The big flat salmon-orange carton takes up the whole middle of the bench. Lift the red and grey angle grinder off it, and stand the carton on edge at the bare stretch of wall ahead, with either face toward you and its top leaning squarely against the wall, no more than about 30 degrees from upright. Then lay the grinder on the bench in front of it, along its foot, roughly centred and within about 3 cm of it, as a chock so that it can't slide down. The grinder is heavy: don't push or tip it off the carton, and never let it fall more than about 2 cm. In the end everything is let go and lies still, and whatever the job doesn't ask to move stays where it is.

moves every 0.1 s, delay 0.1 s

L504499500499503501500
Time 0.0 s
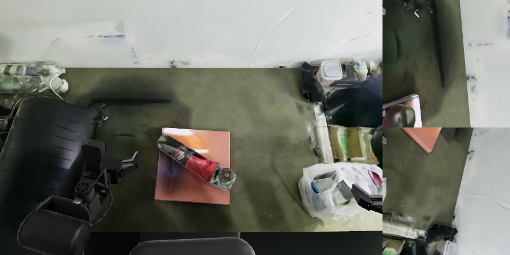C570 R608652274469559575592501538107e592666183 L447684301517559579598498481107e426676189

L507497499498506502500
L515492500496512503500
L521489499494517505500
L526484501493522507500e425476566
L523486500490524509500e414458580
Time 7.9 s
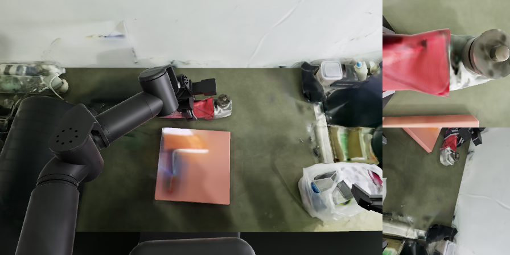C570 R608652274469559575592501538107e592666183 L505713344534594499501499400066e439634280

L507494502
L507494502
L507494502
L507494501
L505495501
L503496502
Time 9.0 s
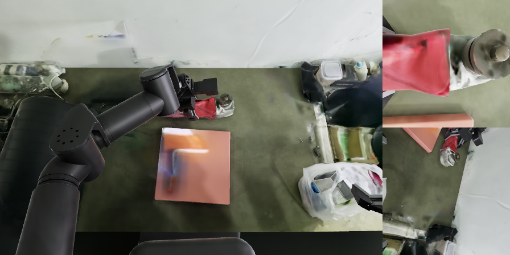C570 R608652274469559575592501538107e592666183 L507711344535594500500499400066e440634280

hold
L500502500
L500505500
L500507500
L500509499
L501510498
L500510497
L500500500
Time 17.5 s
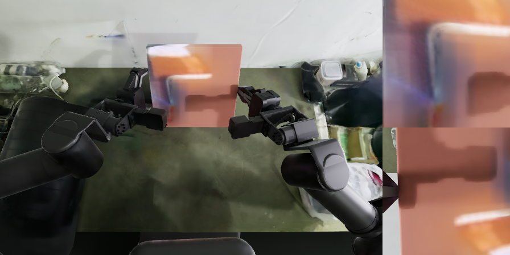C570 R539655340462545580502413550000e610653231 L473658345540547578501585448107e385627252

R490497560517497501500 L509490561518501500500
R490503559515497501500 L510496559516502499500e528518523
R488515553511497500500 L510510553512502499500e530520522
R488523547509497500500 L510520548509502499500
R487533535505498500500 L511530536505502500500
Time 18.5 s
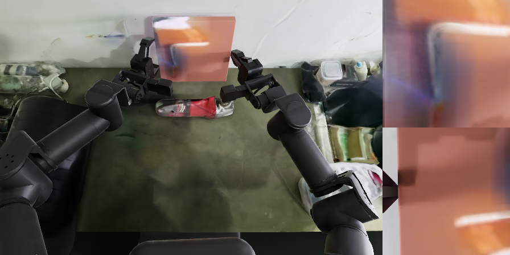C570 R539674382461519590500402520000e591658251 L473675387539520590501598478107e408640267

R488505499501497501500 L513505499
R488500497501497501500 L513500498
R488497497 L514496498
R488497497 L514496498
R488497496 L513496498
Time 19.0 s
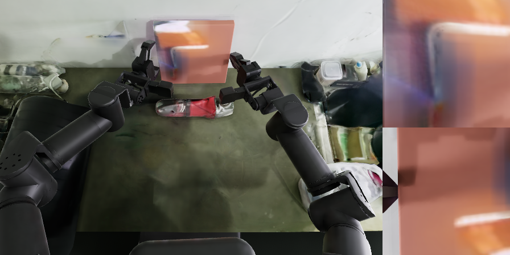C570 R539677383461518590500402520000e590658251 L473678387539520590501598478107e410641268

R488497496 L513496498
R488497496 L513496498
R488497497 L513496498
R488500496 L514499498
R488503496 L514502497
R489509496 L514508497
R489513495 L515512496
R489514496 L515513497
R488512497 L514511497
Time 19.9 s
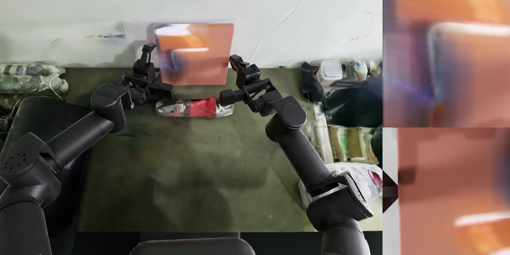C570 R539681382461518590501402520000e589658251 L473682387539520590501598478107e411642268

R488508499498497500500 L514508500498502498500
R488505501496497500500 L514505502496502498500
R487504502494497500500 L515504503494503499500
R487504503493497500500 L514505503493503499500
R487504501494497500500 L514504502494503499500
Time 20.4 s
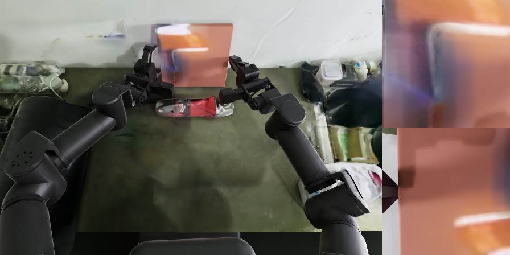C570 R540684385461523589500403525000e587658253 L473685389539524589501596473107e414643269

R487502500496497500500 L515502501496503499500
R487501498498497501500 L515500499498503499500
R487501497 L515499498499502498500
R487501496 L514499497
R487501496 L514499497
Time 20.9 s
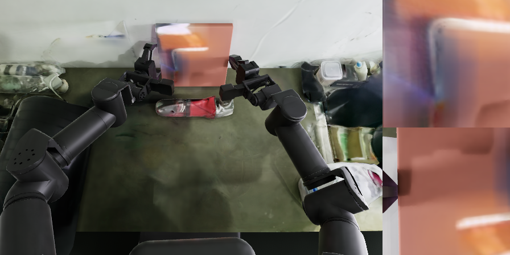C570 R540685386461527588501405530000e586657255 L473687391539528588501595469107e416642270

R488501496 L514499497500503499500
R488500496 L514499497500503499500
R488500496 L514499497
R488501496 L514499497
R488501496 L514499497
R491500496 L511499497
R494500496 L507499497
R502500497 L499499496
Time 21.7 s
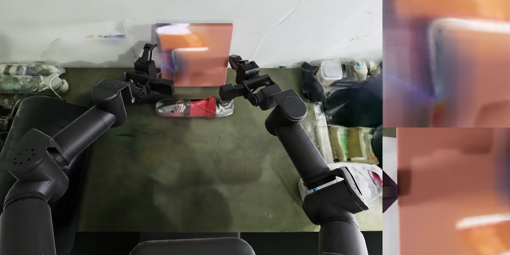C570 R540685386461527588501405530000e587657255 L473687391539528588501595469107e415642270

R509501498 L490499496
R517498494 L486495485
R522494490 L483491474
R521488480 L493487458498500500500
R519485472 L501484448496500500500
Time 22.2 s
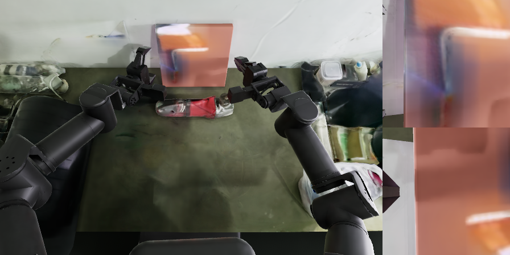C570 R545683382458527587500405530000e592656251 L468684383541529587501595469107e406641265

R522483468 L517487449489501499500
R522483466 L527493456484501499500
R521482465 L539495464479501499500
R521483465 L543497470475500500500
R521484466 L548495473475501500500e524499523
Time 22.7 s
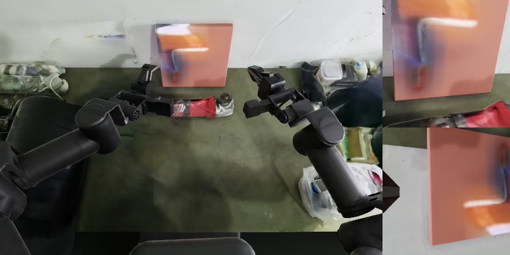C570 R554674365458527587501405530000e606655236 L477683360539553575500582442107e397637260

R520484468 L548495473475501500500e530499525
R515489476 L546497473474500499500
R511493484 L546496473474500500500
R506498493 L542497476476500500500
R504499499 L541498477477500500500
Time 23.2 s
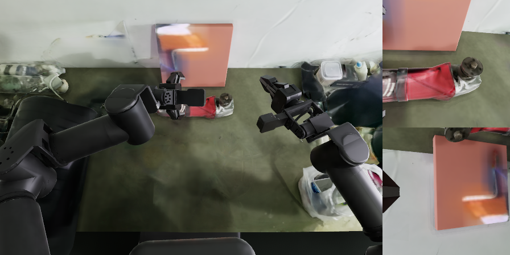C570 R561668353458527586500405530000e615650224 L499683344538583541498545411107e412635272

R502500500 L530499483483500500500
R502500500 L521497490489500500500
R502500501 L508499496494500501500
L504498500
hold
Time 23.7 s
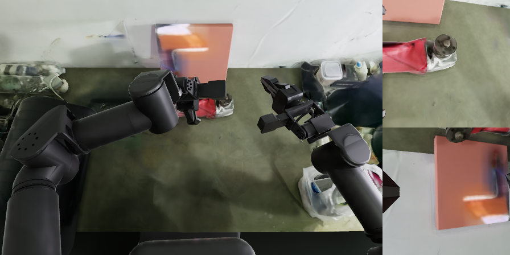C570 R561668353458527587500405530000e615650224 L509683337537591521498523403107e424632278

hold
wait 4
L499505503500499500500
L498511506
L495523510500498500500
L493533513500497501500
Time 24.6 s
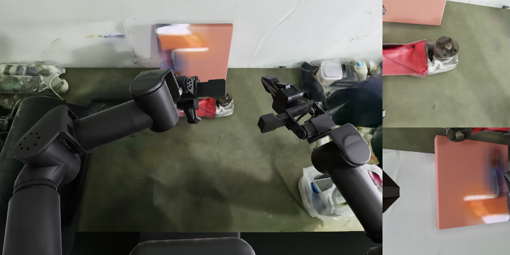C570 R561667353458527587500405530000e615650224 L509686339537591521498523403107e425633278

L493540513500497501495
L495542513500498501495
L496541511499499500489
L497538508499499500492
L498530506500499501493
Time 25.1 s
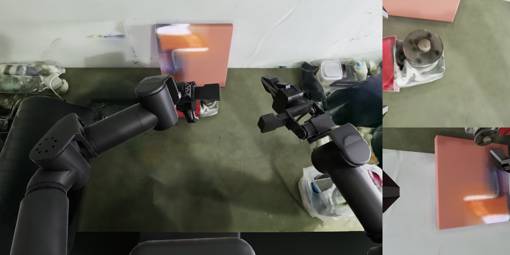C570 R561667353458527587500405530000e615650224 L507704346536591523501524403099e429639277

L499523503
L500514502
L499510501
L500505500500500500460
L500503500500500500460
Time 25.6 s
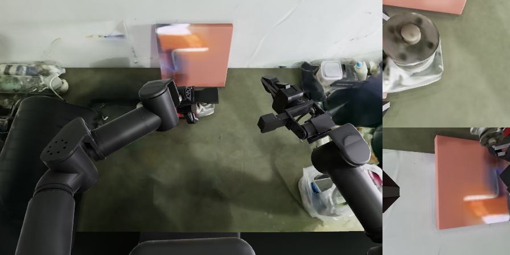C570 R561667353458527587500405530000e615650224 L507712347535591522501523403090e433642276

L499501501500500500460
L498499502501500500460
L498499502501499500460
L498499502501499500460
L498499502
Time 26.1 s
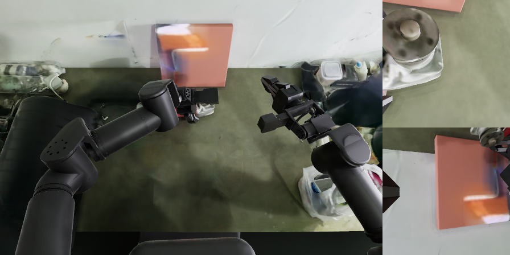C570 R561667353458527587500405530000e615650224 L507712347535591522501523403084e432642276

L498499502
L498499502
L498499502
L498499502
L498499501
L498499501
L498500501
hold
L499500501500500500524
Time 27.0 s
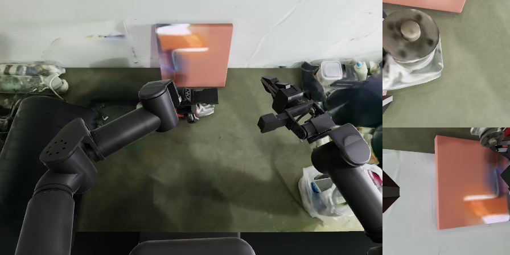C570 R561667353458527587500405530000e615650224 L507712347535591522502523403083e432642275

L499500501500500500524
L499500501500500500522
L503501498500501500507
L503501498
L502500498
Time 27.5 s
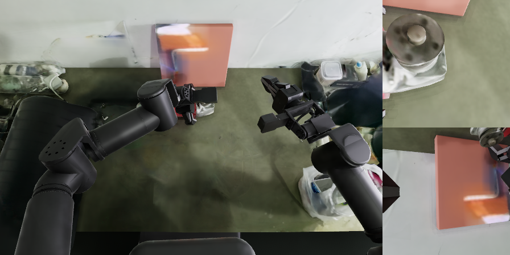C570 R561667353458527587500405530000e615650224 L506711348535591523502524403107e432642275

L502500498
L502495497
L501490497
L500478495
L499469493
L500461493
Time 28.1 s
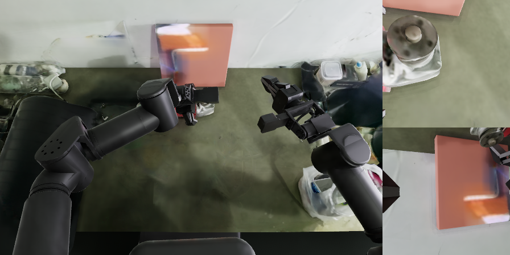C570 R561667353458527587500405530000e615650224 L507706346535591523502524403107e430640276

L499460492
L498459492
L496459491
L496468494
L497477496
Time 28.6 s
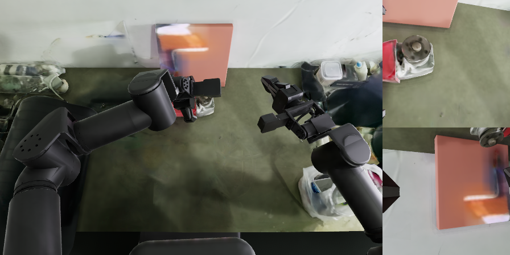C570 R561667353458527587500405530000e615650224 L506687341535591523502524403107e424634278

L498489498
L499496500
hold
hold
L492503500
L486507501
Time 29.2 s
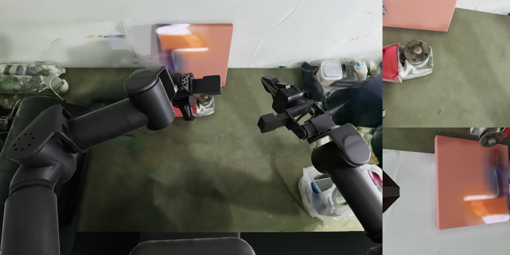C570 R561667353458527587500405530000e615650224 L505683341535591523501524403107e422632278

L474515501499499501500
L466521501
L466530504499498501500
L472537506
L483544507499499500491
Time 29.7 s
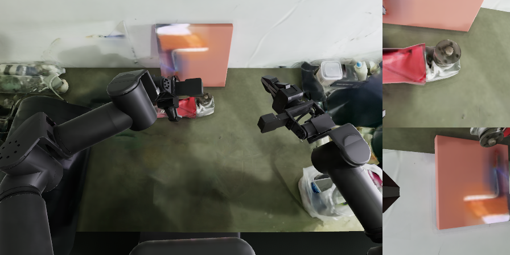C570 R561667353458527587500405530000e615650224 L492692343535591523502524403107e415634274

L489548508499499500491
L496542506499499500489
L498534504499499501494
L499521503
L500513501
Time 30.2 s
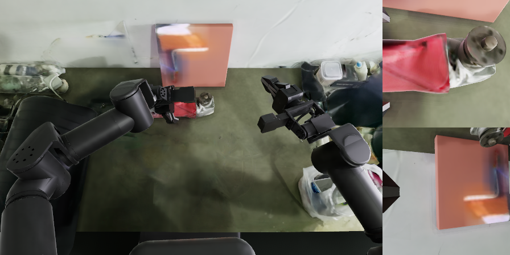C570 R561667353458527587500405530000e615650224 L489710347534591523504524403095e417641272

L500506500500500500460
L501503499499500500460
L500502499499500500460
L500500503501500500460
L500500503501500500460
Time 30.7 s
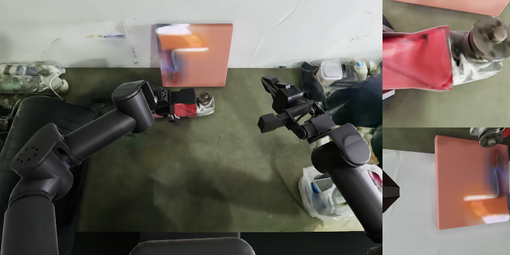C570 R561667353458527587500405530000e615650224 L489712346534591522503522402070e418642272

L500500503501500500460
L499500503
L499500503
L500500502
L500500502
L499500503
L499500503
L499500502
L500500502
L500497503
L500494503
L503488505
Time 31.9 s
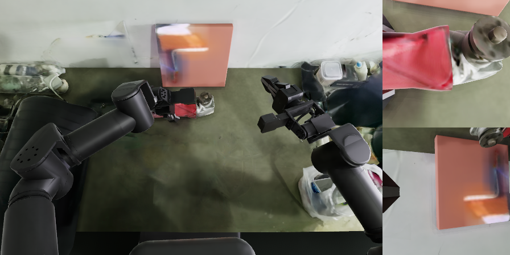C570 R561667353458527587500405530000e615650224 L489712346534591521503522402070e419641272

L506483508
L515482517
L525481525504502499490
L533482530505503498490
L535485532504503498490
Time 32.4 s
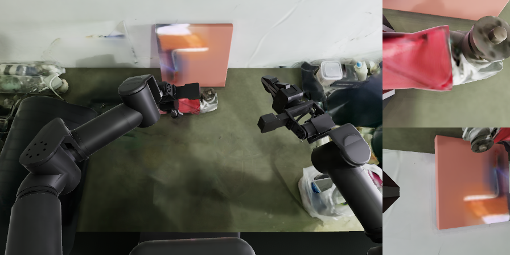C570 R561667353458527587500405530000e615650224 L493711351533592521503521402070e425640275

L531489530503502499490
L527491528503501499490
L519494521503501499490
L513495515503501499490
L507495510
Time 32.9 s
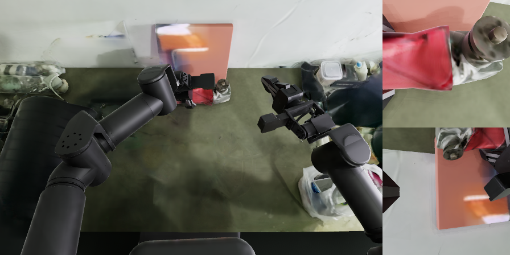C570 R561667353458527587500405530000e615650224 L505712360534592522501523403070e442638279

L506494507
L506493506
L506494505
L506494505
L505494505
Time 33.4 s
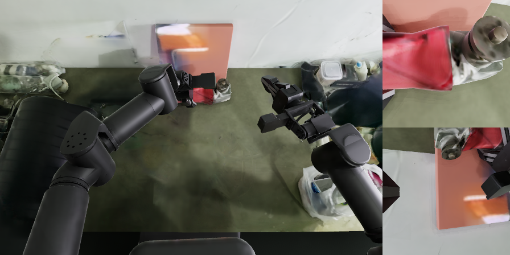C570 R561667353458527587500405530000e615650224 L505712361534591522501523403070e444638279

L505494504
L505494504
L505494504
L505494502
L504495502
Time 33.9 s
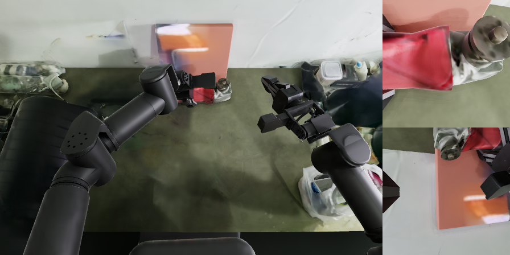C570 R561667353458527587500405530000e615650224 L505712362534591523501524403070e445638279

L503495502
L502496502
L501496502
L501497501
hold
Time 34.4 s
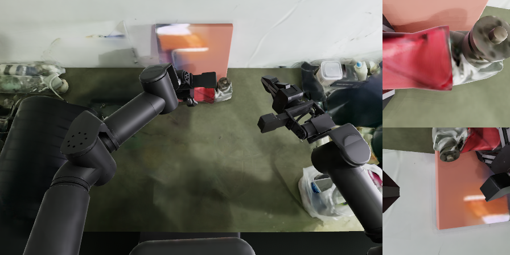C570 R561667353458527587500405530000e615650224 L506711362535591523501525403070e445638279

hold
hold
hold
L499503501
L499505501
L499507500
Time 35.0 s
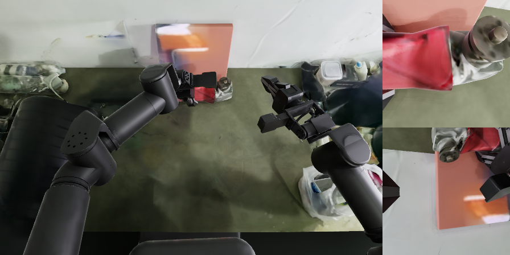C570 R561667353458527587500405530000e615650224 L506711362535591524501525403070e445637279

L501508498
L501510497
L500500500
L500500500
hold
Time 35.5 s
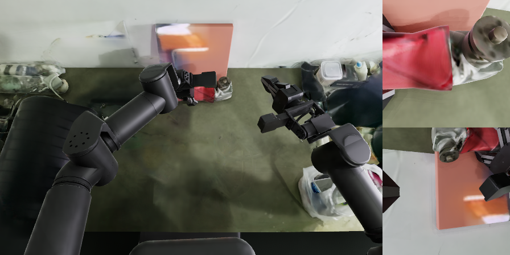C570 R561667353458527587500405530000e615650224 L506712363535591524501525403070e446637279

hold
L500501500501500500516
L500501500501500500516
L500501499500500500514
L495510495498499501505
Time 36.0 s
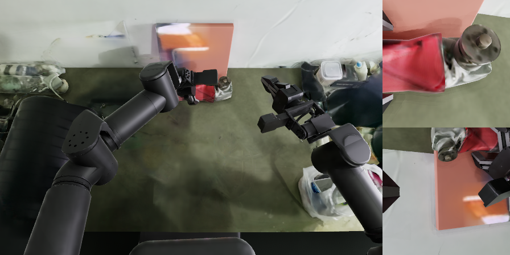C570 R561667353458527587500405530000e615650224 L508709364537590525500527404082e446637279

L495510495
L496509496
L497505498
L499497497
L500491496
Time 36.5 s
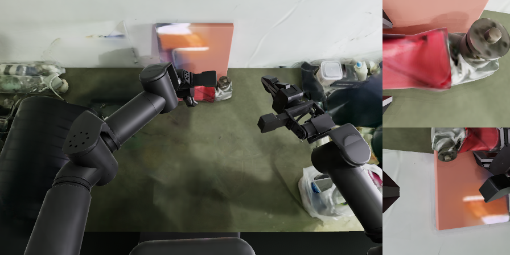C570 R561667353458527587500405530000e615650224 L506711363535590525501526403084e445637279

L501479493
L501470492
L501463490
L499462488
L490463482
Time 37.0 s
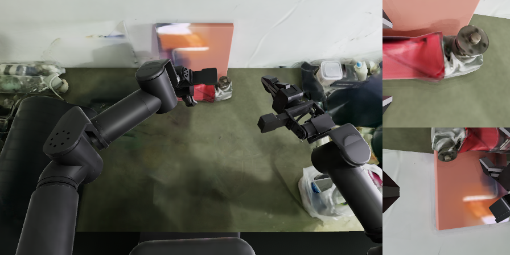C570 R561667353458527587500405530000e615650224 L505700359535591524501525403084e435635279

L482465476
L472468470
L469468465
L467470465
L469471467
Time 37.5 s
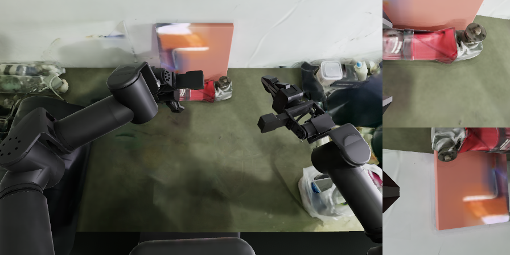C570 R561667353458527587500405530000e615650224 L493684345535591524502525403084e415631275

L477478476
L485484484
L494492491
L498496498
L500498500
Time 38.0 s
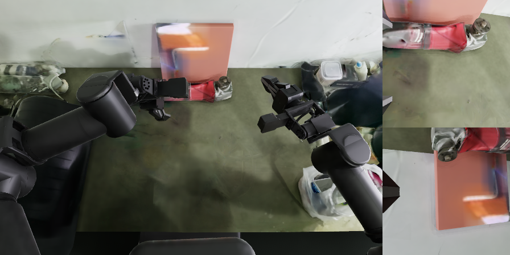C570 R561667353458527587500405530000e615650224 L483677336535590524501526403084e403628270

L500498500
L500498500
L500498500
L501498500
hold
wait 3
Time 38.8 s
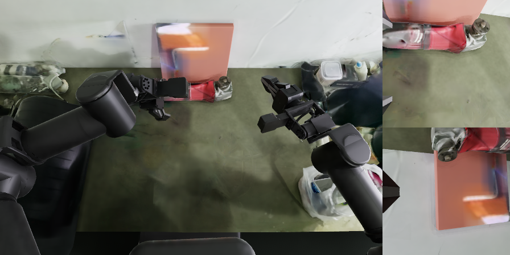C570 R561667353458527587500405530000e615650224 L484677336535590524501526403084e403628270

hold
hold
hold
hold
hold
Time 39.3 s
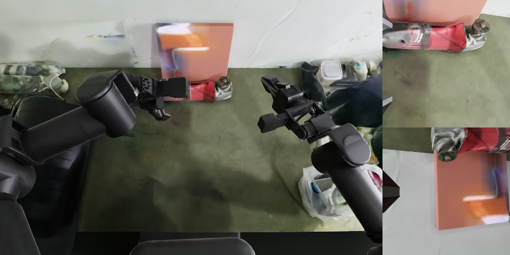C570 R561667353458527587500405530000e615650224 L484677336535590524501526403084e403628270

hold
hold
hold
hold
hold
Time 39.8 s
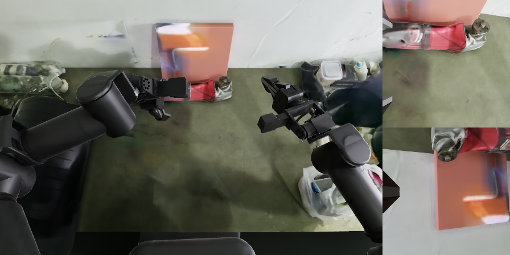C570 R561667353458527587500405530000e615650224 L484677336535590524501526403084e403628270

done
